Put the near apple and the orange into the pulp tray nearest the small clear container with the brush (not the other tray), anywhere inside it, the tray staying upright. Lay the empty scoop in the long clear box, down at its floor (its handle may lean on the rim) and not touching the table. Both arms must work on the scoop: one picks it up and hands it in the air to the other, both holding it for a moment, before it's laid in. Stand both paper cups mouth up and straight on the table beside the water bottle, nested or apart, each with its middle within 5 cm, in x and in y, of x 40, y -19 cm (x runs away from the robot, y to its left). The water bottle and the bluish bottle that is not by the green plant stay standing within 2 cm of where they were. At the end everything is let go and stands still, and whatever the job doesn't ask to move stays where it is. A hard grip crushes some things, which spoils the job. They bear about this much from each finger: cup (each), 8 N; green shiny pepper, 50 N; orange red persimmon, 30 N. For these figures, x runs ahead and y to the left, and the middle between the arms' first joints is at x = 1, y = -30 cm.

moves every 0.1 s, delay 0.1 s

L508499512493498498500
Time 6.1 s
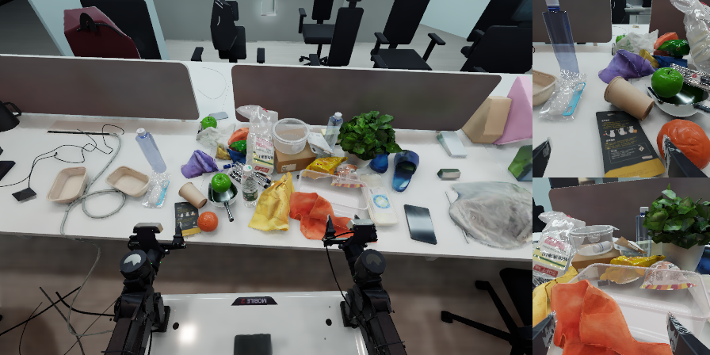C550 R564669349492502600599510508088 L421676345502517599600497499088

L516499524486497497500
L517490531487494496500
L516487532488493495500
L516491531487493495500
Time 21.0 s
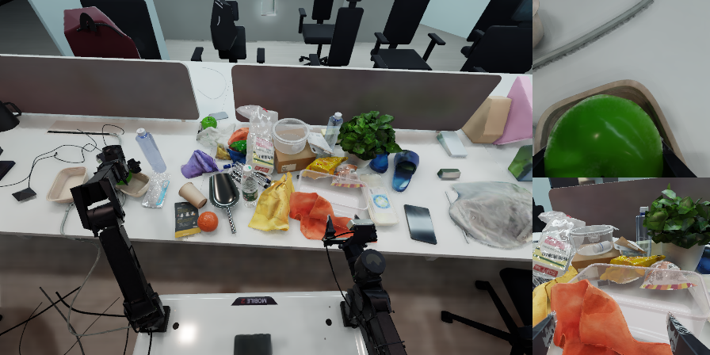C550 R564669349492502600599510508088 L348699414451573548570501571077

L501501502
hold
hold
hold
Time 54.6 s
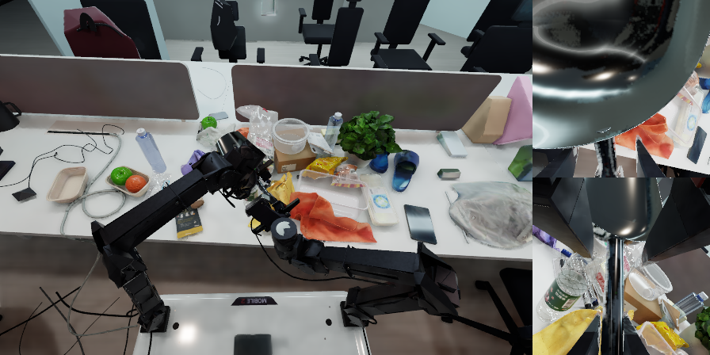C550 R503653357475512596574439527017 L496645365529579554578448535059

R512493503499497501490 L486474480499500500520
R526491505496495499490 L482477479498500501508
R534493506494494497490 L474491485495501502500
R532498505493493495490 L467503491493501503500
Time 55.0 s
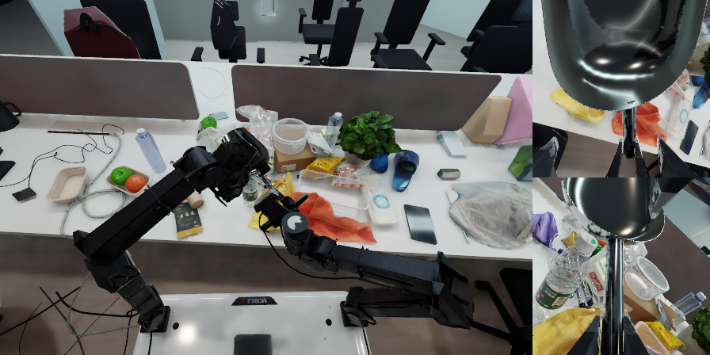C550 R513649360472515595574440531017 L490634358530579554577446535078

R530501504492491495490 L466513497492502503500
R530499504492491495490 L468519500492503502500
R530497504493491495490 L470521502492503501500
R530496504494491496490 L472520504492504500500
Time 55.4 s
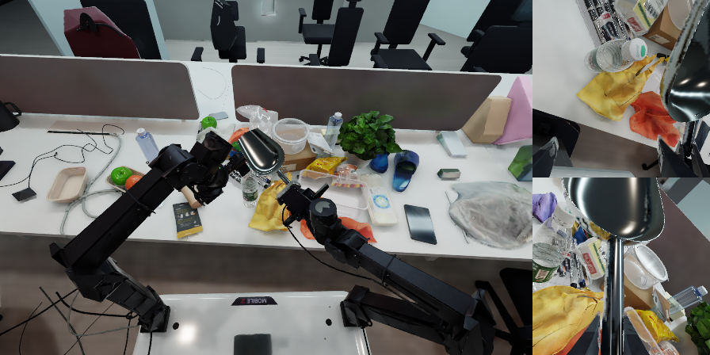C550 R527648363467526591568440542017 L475639358528584547578452541078

R529498504493491496490 L474520507493504500500
R528498504493491496490 L475521509493504500500
R528499504494490496490 L476521510493504500500
R528500504494489496490 L477521511493504500500
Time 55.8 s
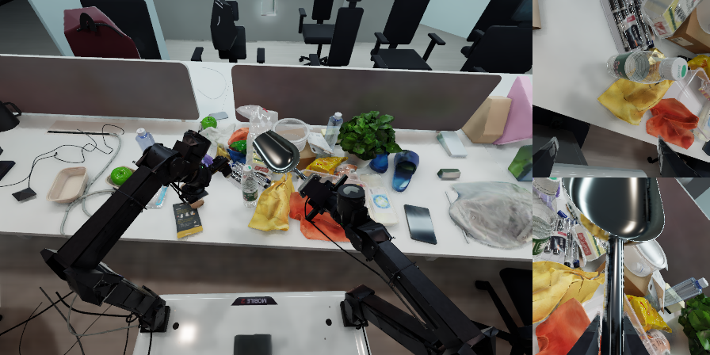C550 R541648366462536585562441552017 L463646362528587540578455544078

R527502505494489496490 L478522513493504500500
R527503505493489496490 L478524513492504500500
R527504505493489497490 L479524514492504500500
R526505504494489497490 L479524514492504500500
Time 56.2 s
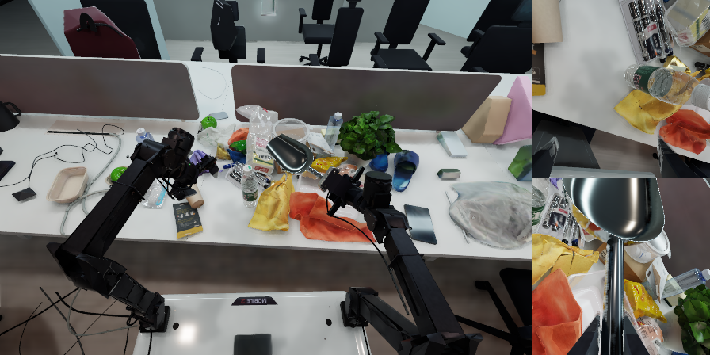C550 R555650370459546579554443562017 L453654368527590533579459546078

R525506504494488497490 L479524514492504500500
R525506504494488498490 L480523515493503499500
R525507504493488498490 L481523515493503499500
R524508503493488499490 L481522516492503499500
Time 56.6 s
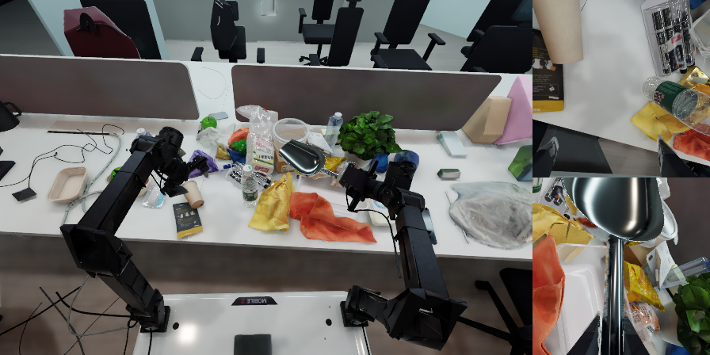C550 R568653374456556570545446571017 L443662375527593526580464548078

R523508503494488499490 L481522516492503499500
R523507503494488500490 L481523515492503498500
R523507503494489500490 L481523514492503498500
R522507503494489501490 L481523514492503498500
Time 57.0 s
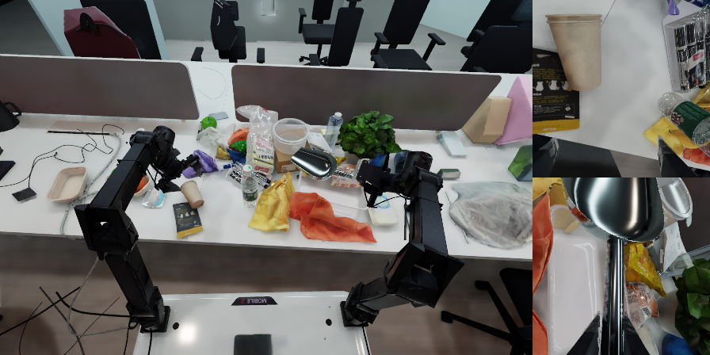C550 R582657378454565561535451580017 L434671382526595518581468550078

R508503500496492503490 L490514507495503498500
R505502499497493504490 L492513505495502498500
R508500501497493503490 L491512508495502498500
R512502502496493503490 L490515508494502498500
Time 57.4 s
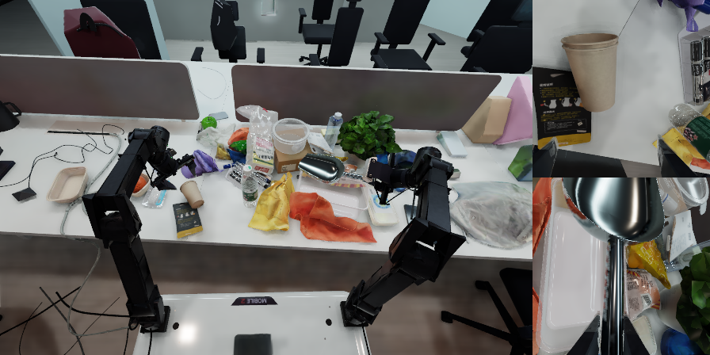C550 R590659380452570554528454584017 L428676387526596513581471550078

R503501498497495504490 L494510502495501498500
R500500497498496504490 L497507500496501498500
R501499498498496504490 L497508501496502498500
R502500499498496504490 L496509502496501498500
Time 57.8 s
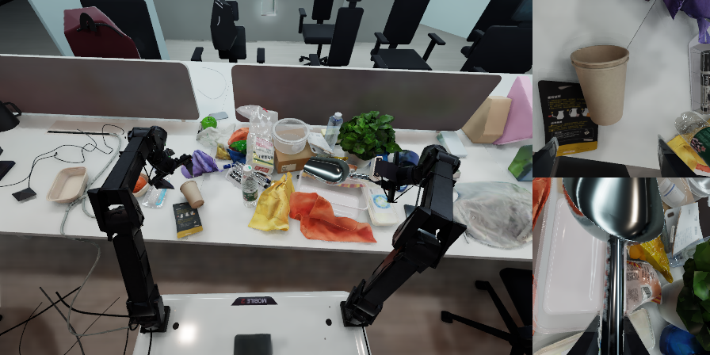C550 R594661382451572550523456587017 L425679390526596510582472550078

R500500498497497504490 L497508501496501498500
R499499498498497504490 L498507500496501498500
R498499498498497505490 L498507500496501498500
R498499498498498505490 L498507500496501498500
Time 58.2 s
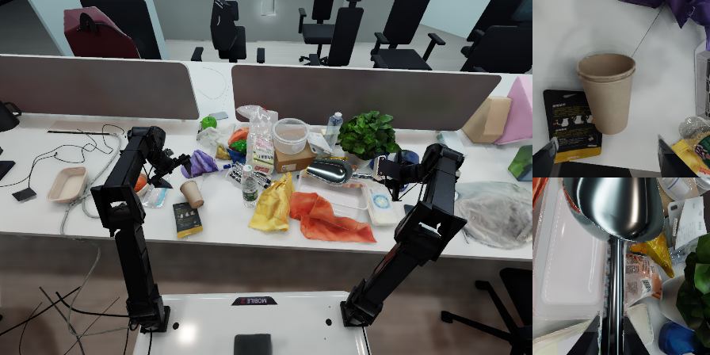C550 R597662383451574547521458588017 L423681391526596508582473551078

R499499497498498505490 L498506499496501498500
R496498497498498505490 L500505497497501498500
R493497496499498505490 L501503496497501498500
R492496496499499505490 L503503496498501498500
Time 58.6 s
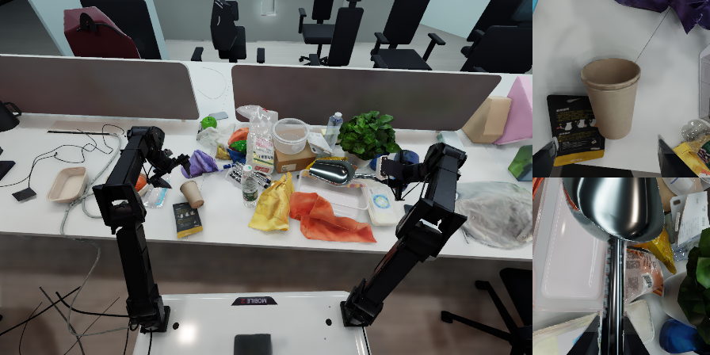C550 R600663383451575545520459589017 L421682392526596507582474551078

R491496497500499505490 L503503496498500498500
R491496497500499505490 L503502497498500498500
R491496497500499506490 L502500497
R492496497500499505490 L503500497
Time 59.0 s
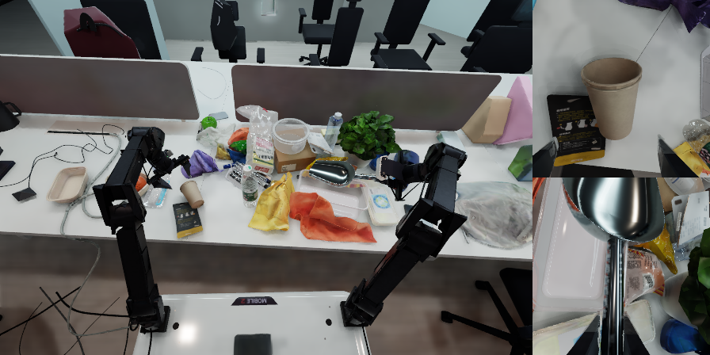C550 R599663382450575544520460589017 L422682392527596506582474551078

R494496499500499504490 L502501498
R497498500 L501501499
R498498500
hold
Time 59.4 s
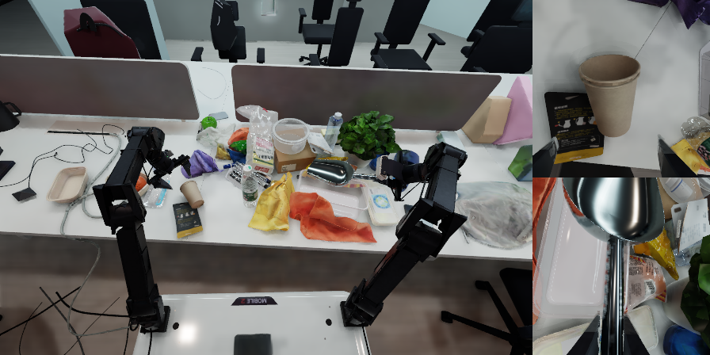C550 R597662382448573544521461590017 L422682391528596506582473551078

hold
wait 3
R498513500500499496490 L504511500501500500495
R497526500499497493490 L507521501502501501495
R497532501499497489490 L509524504503501501500
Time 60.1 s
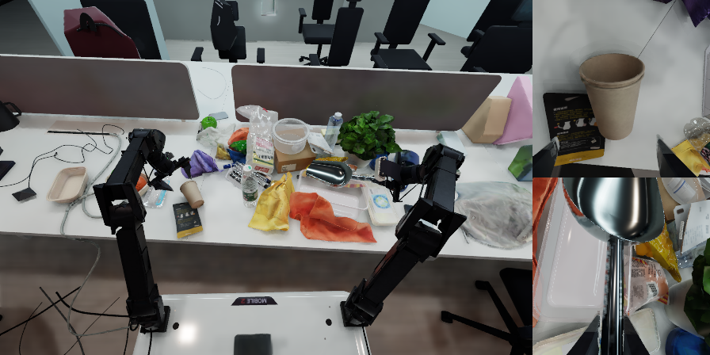C550 R596666382448574542518461590017 L423688390528596504582474551074

R499531501499498488490 L509522506504500502500
R499527502499499489490 L507520506504499502500
R499524503499500490490 L505517505503499501500
R500519503499501492490 L503513505503500501500
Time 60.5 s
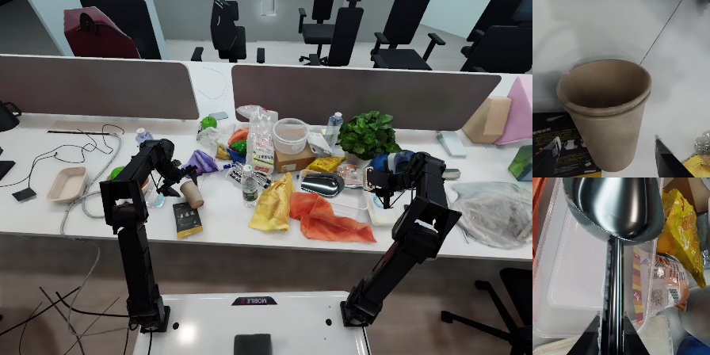C550 R593678382454580539511461592017 L427697391528596506583473550074

R502510502500501494490 L502507504
R503509501499501495490 L502506503
R502509501499501494490 L502508502
R502510500499502494490 L502509502
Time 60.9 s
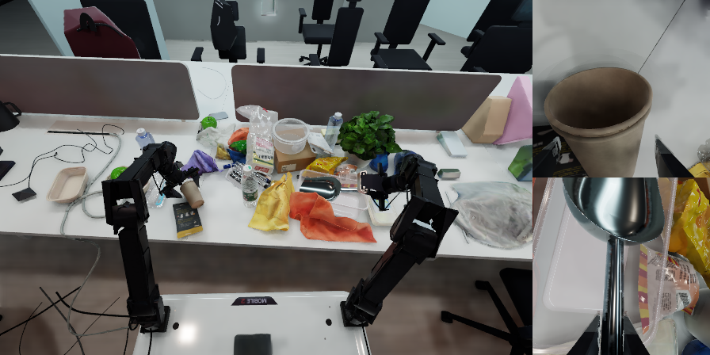C550 R592682382457582538509461592017 L427699392528596507583472549074

R503509501499502495490 L502508502
R503507501500502495490 L502508502
R502508501500501495490 L502507502
R502508501499501495490 L501508502
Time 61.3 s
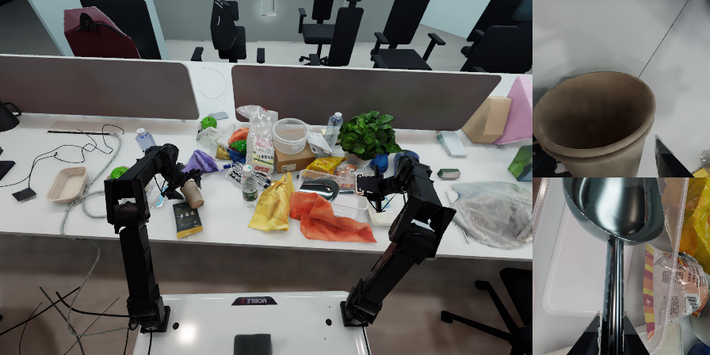C550 R591685382459583538508462592017 L428702392528596507583472549074

R504505501499501496490 L501506501
R505503500500502496490 L500503501
R505503500500502497490
R505502500499501497490
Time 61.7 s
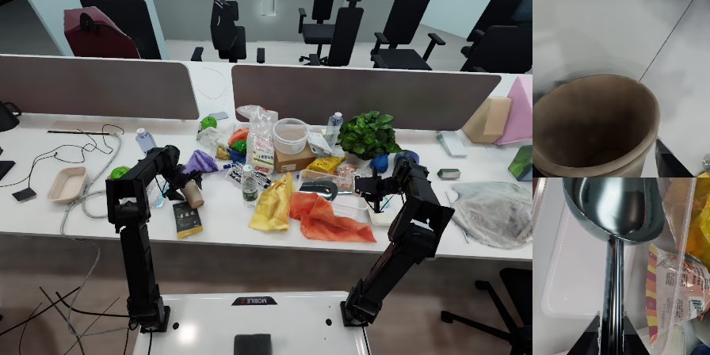C550 R590686383460583538508462592017 L429703392528596507583472549074

R505500500500501497490
R505501500500501497490
R504501500
R502500500
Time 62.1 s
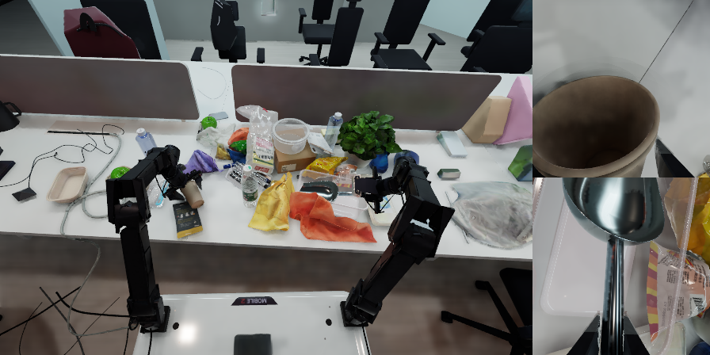C550 R591686383462584538508462592017 L429703393527596508583473549074

hold
hold
hold
hold
R501500500500500500523 L500500500500499500495
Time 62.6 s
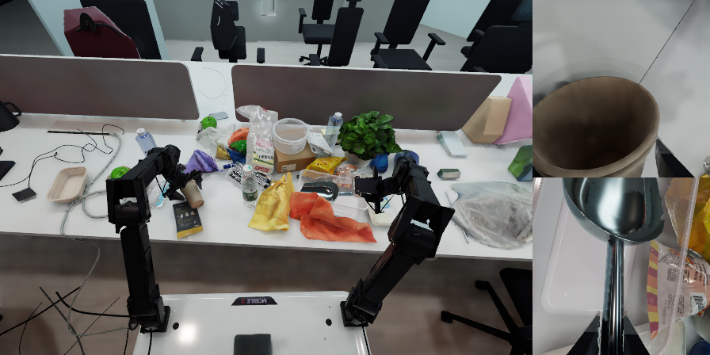C550 R592686383462584538508462592017 L428703393527596508583473549074

R501500500500500500523 L500500500500499500495
R500500500500500500518 L500500500500500500495
L500500500500500500495
L500500500500500500495
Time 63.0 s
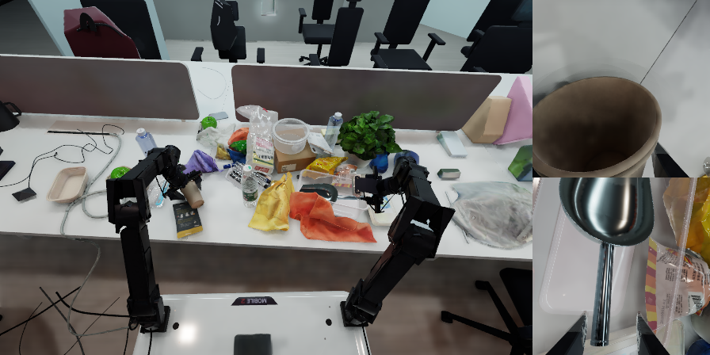C550 R592686383463584539508461592039 L428703393527596508583473549067

L500500500500500500495
L500500500500500500495
hold
hold
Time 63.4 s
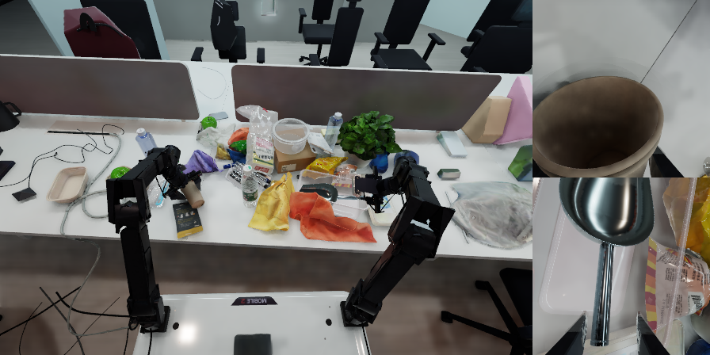C550 R592686383463584539508461592039 L428703393527596508583473549063

hold
L502485499506503502508
L505470498513505503500
L505468500513505503500
R505489495 L509476502516506503500
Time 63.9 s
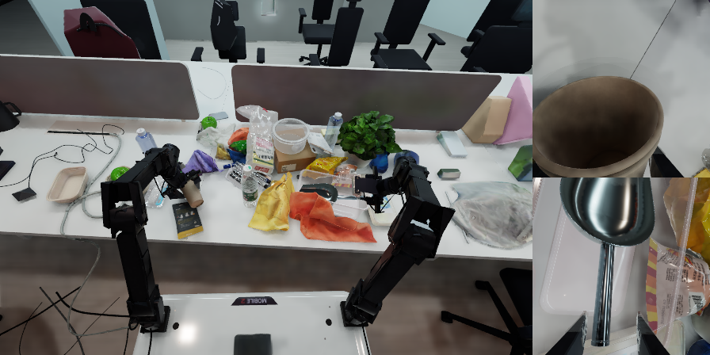C550 R592686383462584539508461592039 L430695392524595517585470543063

R510478489 L511485498517506504500
R512471486 L513486498521507504500
R510470485 L516486501523508504500
R509471485 L516490502523508504500
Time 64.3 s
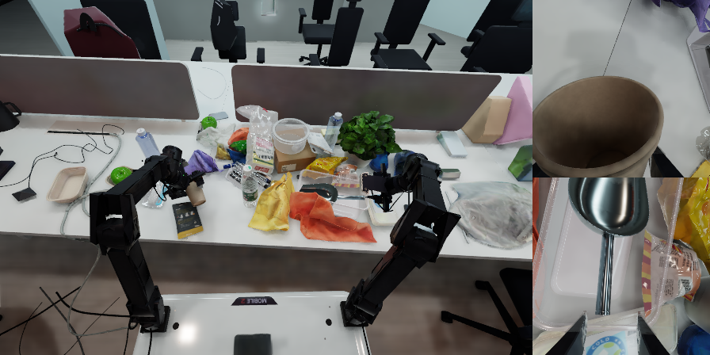C550 R597676379464585539508461592039 L435692389522591535590467529063

R509471485 L516492502523507505500
R504482490 L517493502523507505500
R499494495 L517492502523507505500
R498500499 L517492503523507504500
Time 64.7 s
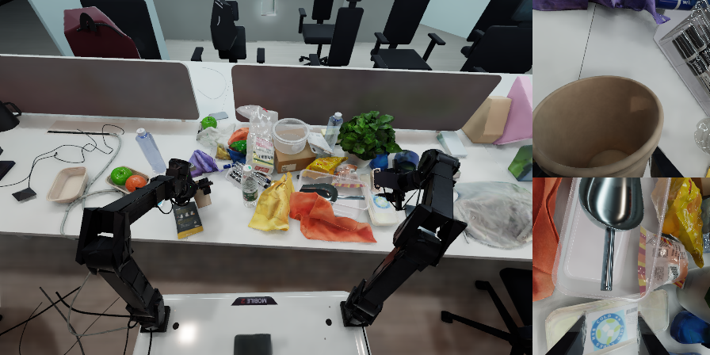C550 R600669375463585539508462592039 L442692386520581555594469512063

L517493502524507504500
L517493502524507504500
L517492502524507504500
L518491502524507504500
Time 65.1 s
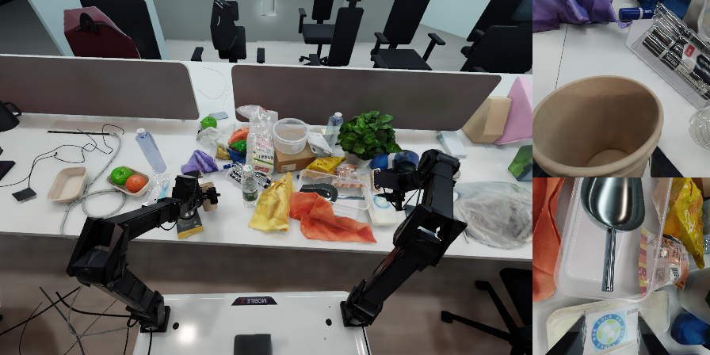C550 R599669375463584539508462592039 L448693384522566572596474495063

L519490501524507504500
L519490501525507504500
L518491500525507504500
L516491500523506504500
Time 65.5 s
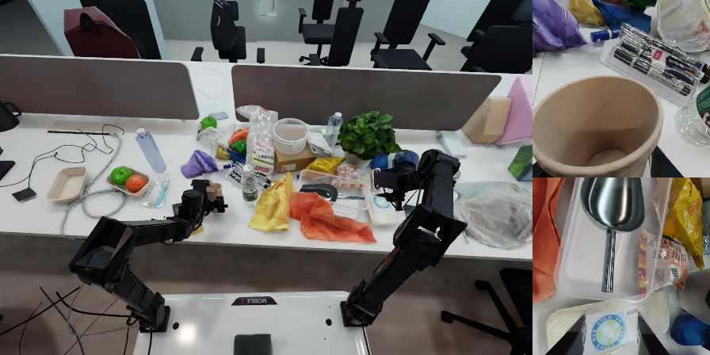C550 R599669375463584539508461592039 L455694383526547584596483479063

L514489501520505503500
L512489501517504502500
L507491501511503501500
L505492501510502501500
